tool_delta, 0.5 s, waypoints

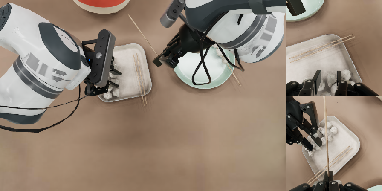R 80 767 234, -55 81 -20, 39 45 80, 3. L -35 820 199, 55 83 -10, -17 -1 -99, 30. Camera 858, 5 98 19, 100 -5 0

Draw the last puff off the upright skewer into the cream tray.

R490474509482478538498 L514501436503505498522
